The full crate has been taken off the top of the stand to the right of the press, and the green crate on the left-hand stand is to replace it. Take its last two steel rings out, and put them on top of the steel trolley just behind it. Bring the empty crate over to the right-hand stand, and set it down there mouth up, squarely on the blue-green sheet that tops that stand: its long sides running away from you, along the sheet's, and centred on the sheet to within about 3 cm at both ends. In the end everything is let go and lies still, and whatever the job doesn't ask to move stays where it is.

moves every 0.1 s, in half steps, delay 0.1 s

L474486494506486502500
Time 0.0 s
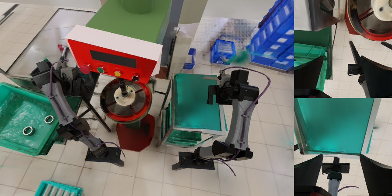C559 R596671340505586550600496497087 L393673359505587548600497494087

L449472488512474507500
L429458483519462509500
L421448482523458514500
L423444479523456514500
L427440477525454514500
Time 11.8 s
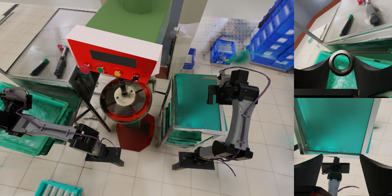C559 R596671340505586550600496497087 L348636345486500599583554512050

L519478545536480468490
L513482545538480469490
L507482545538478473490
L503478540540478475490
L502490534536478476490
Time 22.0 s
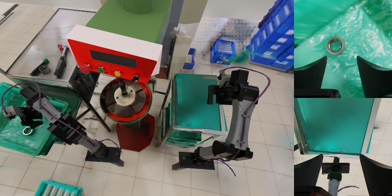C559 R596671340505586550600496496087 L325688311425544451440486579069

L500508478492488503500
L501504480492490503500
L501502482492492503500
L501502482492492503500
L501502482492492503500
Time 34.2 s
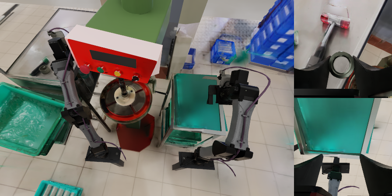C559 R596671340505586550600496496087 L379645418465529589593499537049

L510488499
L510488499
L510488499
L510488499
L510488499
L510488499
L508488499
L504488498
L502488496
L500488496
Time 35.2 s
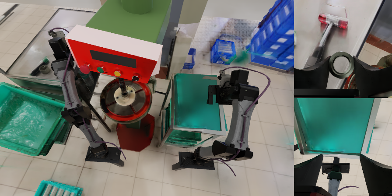C559 R596671340505586550600496496087 L380645418466529590593498535049

L500488496
L500488496
L500488496
L500488496
L500488496
L500488496
L492504505498500500490
L481520517494500498490
L472536528490500497490
L468558534486500495490
L468556522490500497490
L475542508
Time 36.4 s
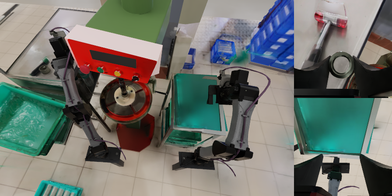C559 R596671340505586550600496496087 L378649422468534589594498534049

L484522499
L493506487
L493488481502498502515
L493488483502498502515
L493488483502498502513
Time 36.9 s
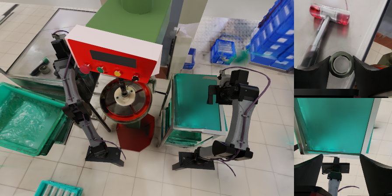C559 R596671340505586550600496496087 L377655425469535588594498534056

L493490485
L493494485
L493496487
L493496487
L495484482498498500500
L500472476
L511446459498498500500
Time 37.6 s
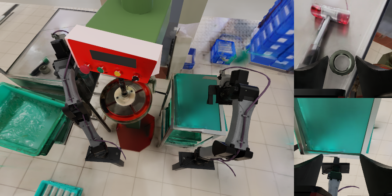C559 R596671340505586550600496496087 L377654423469536588594498534063

L518442449496498500500
L504454442496494500500
L486470441496490500500
L478486438492488497500
L463484423494484498500
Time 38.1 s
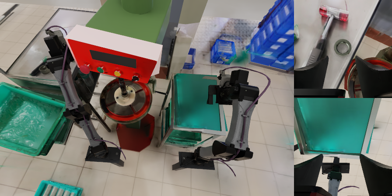C559 R596671340505586550600496496087 L381644412469539586594498535063

L450476416500480498500
L446488408496478496500
L461494429498482496500
L460506435496482496500
L459516433492482493500
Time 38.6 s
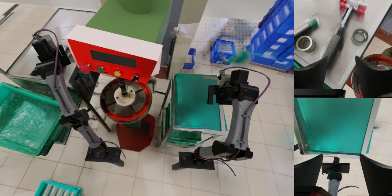C559 R596671340505586550600496496087 L372641397461541582590498544063

L450516420493480491500
L462510435494484494500
L467508433494484494500
L467512427495484492500
L456516415493482491500
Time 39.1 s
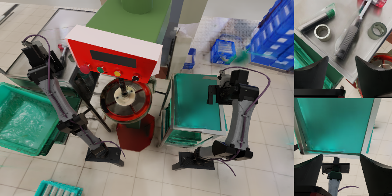C559 R596671340505586550600496496087 L364642384453545576585498553063

L467512433494486494500
L470510436494486494500
L469516432493486491500
L458518419493482491500
L468514436494488494500
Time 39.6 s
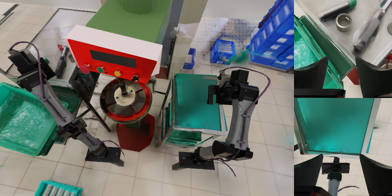C559 R596671340505586550600496496087 L355644370447550569578496563063

L472514436492488495500
L471514430492488493500
L460516417490484493500
L470512436492488495500
L472508440494490498500
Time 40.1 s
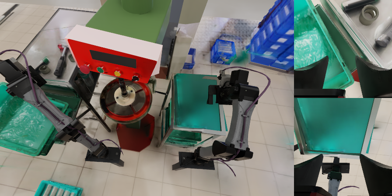C559 R596671340505586550600496496087 L346646356442555560570495571063

L469506434494490496500
L462508417494486496500
L470502440496490498500
L470508444494490496500
L466508437494488496500
